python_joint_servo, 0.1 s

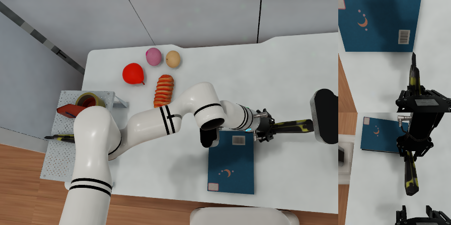R joints 75 50 16 99 -78 52 -42, 341 -214 202, 13 7 -99, 99 6 13, 48. L joints -71 -98 142 73 -77 -51 -162, 343 -80 130, 10 -45 -89, 100 6 8, 25. Camera 150 -2 919, 29 26 -92, 6 -96 -26
right.servo_j([1.317, 0.876, 0.280, 1.735, -1.363, 0.915, -0.727])
right.gripper.move(0.048)
left.servo_j([-1.234, -1.719, 2.474, 1.266, -1.351, -0.884, -2.823])
left.gripper.move(0.025)

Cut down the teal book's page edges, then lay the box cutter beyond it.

right.servo_j([1.377, 0.959, 0.257, 1.743, -1.429, 0.910, -0.588])
left.servo_j([-1.235, -1.720, 2.474, 1.265, -1.349, -0.884, -2.824])
left.gripper.move(0.000)
